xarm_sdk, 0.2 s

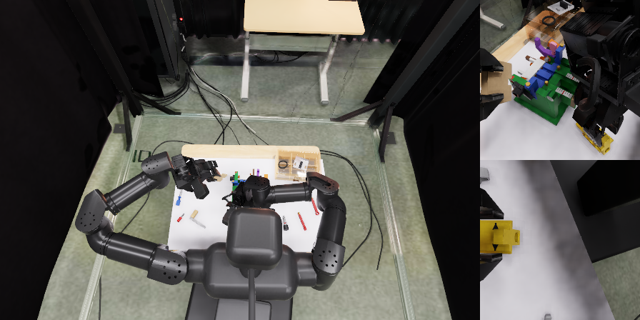R 242 62 72, -32 15 -93, 41 91 0, 35. L 390 148 255, 20 -56 -81, -40 70 -59, 23. Camera -88 36 1337, 46 1 -89, 3 -100 1
right.set_servo_cartesian([241.6, 62.0, 72.1, 179.8, -20.8, 156.0])
right.set_gripper_position(283)
left.set_servo_cartesian([389.8, 148.3, 255.1, -143.9, -5.1, -153.8])
left.set_gripper_position(191)

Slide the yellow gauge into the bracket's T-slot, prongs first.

right.set_servo_cartesian([234.7, 64.5, 57.3, 180.1, -21.1, 156.0])
right.set_gripper_position(296)
left.set_servo_cartesian([389.8, 148.3, 255.1, -144.0, -5.1, -153.9])
left.set_gripper_position(0)
